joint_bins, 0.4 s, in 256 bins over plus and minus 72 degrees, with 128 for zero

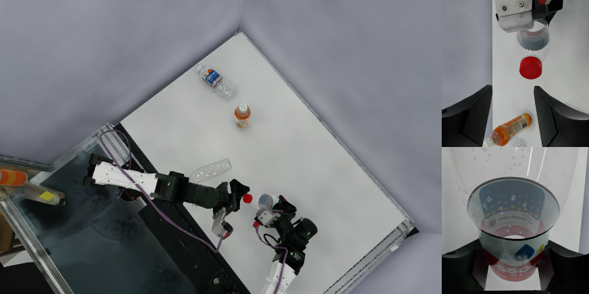R joints 14 93 69 -30 -47 -84, 372 -115 158, 22 80 -55, 84 12 52, 52. L joints -52 80 84 -34 0 56, 281 -6 312, 53 -68 -50, -70 -2 -72, 53. Camera 223 27 1247, 11 14 -98, 77 -63 0

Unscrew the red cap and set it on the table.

128 128 128 128 128 128 32 125 130 132 123 126 129 144
